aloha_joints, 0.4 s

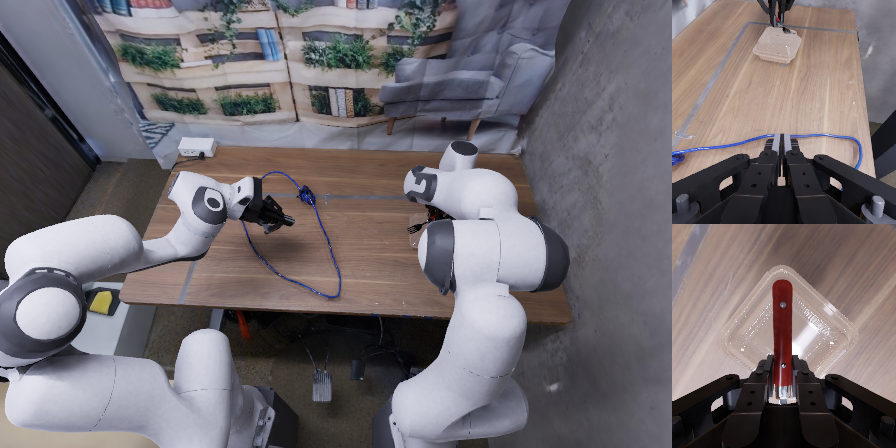R joints 6 20 -13 -118 8 138 -2, 592 -320 125, 2 1 -100, -82 -57 -2, 14. L joints 100 36 -97 -143 -23 142 56, 488 148 236, 13 -76 -64, -99 -17 0, 1. Camera -92 -20 1096, 55 2 -83, 4 -100 -1
[1.751, 0.635, -1.697, -2.494, -0.394, 2.482, 0.977, 0.02, 0.096, 0.347, -0.221, -2.061, 0.134, 2.416, -0.030, 0.17]

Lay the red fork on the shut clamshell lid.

[1.751, 0.635, -1.697, -2.494, -0.394, 2.482, 0.977, 0.01, 0.062, 0.409, -0.215, -1.974, 0.122, 2.368, -0.105, 0.00]
